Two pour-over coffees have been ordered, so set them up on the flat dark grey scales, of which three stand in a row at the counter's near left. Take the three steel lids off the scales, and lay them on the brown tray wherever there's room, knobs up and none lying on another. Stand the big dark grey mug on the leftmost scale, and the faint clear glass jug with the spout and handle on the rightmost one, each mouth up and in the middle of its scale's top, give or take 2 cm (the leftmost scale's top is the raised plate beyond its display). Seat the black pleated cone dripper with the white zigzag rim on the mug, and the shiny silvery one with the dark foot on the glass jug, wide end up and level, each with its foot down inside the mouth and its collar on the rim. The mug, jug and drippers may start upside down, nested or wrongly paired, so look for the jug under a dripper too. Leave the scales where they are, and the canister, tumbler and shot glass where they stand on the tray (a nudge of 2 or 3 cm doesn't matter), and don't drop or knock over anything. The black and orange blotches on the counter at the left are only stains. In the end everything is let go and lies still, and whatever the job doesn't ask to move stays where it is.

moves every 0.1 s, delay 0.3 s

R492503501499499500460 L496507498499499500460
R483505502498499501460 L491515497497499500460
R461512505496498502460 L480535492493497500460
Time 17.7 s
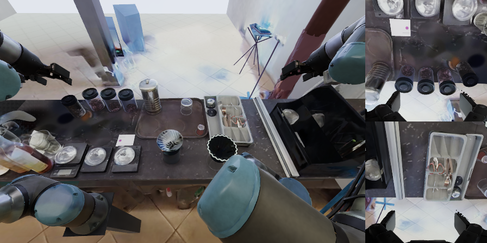C552 R608588378498587549400499498087 L385590370498589545400500495087

R445517507494497502472 L472549489490495500471
R428523509492495502487 L463564483488493500488
R424524509492495502500 L460567481487493500495
R421525507492496503500 L459569476487493499500
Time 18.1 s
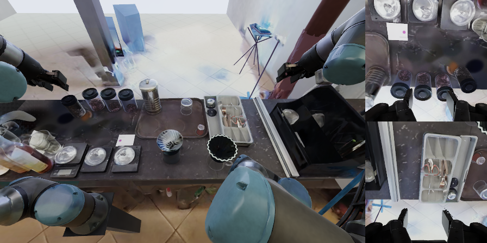C552 R597592380495589545400497496045 L379601367497592538400500492047

R421526506492496502500 L460568475487493498500
R420526504492496501500 L461568471487493497500
R420525503492496500500 L462567469487493497500
R421525500493496500500 L464566465487493497500
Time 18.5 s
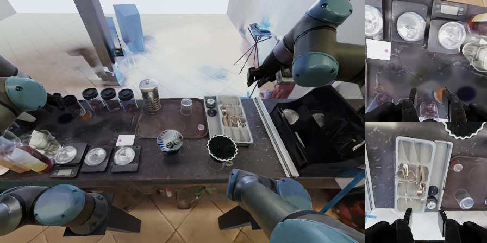C552 R569601382490593535401493491041 L364625359495597523401499483042

R421526499493496500500 L466565464488493497500
R422527496494496500500 L473559470490495497500
R422527493493497499500 L479553476493496497500
R423528489494497499500 L489538487496498498500
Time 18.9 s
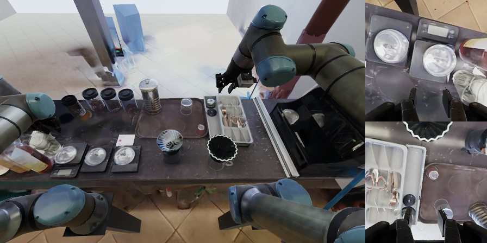C552 R540610383489596525401492486041 L351649347498600506403499474042

R422528488494497498500 L495527493
R423529485495497498500 L500512500
R424528483495497498500 L500505500
R425529479495497498500
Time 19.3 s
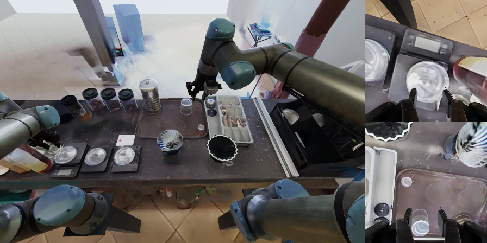C552 R512621379489598517402492483041 L346664341500600500404500471042

R425530477495496498500
R426531474496496497500
R428531472496497497500
R430531469497497497500
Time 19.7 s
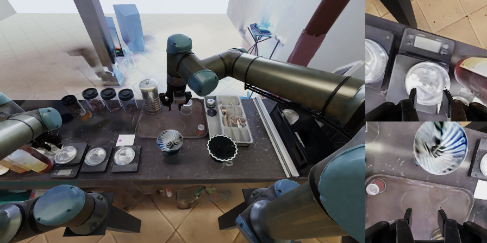C552 R485631372491599510402494480041 L346666341500600500404500471042

R431532466497497497500
R433533462497497497500
R433533462497497497500
R435534460497497497500
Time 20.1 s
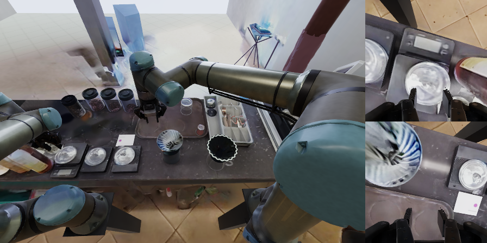C552 R460642361495600505403496476041 L346666341500600500404500471042

R435533460497497497500
R446533466498498498500
R456534473498498498500
R477530485
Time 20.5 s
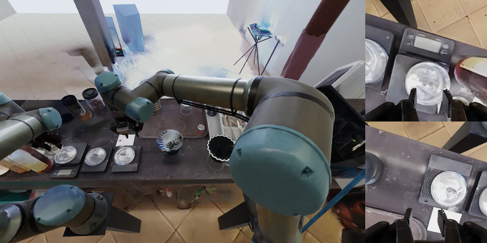C552 R436654347499600502404499473041 L346666341500600500404500471042

R488523493
R499512499
R499506499
hold
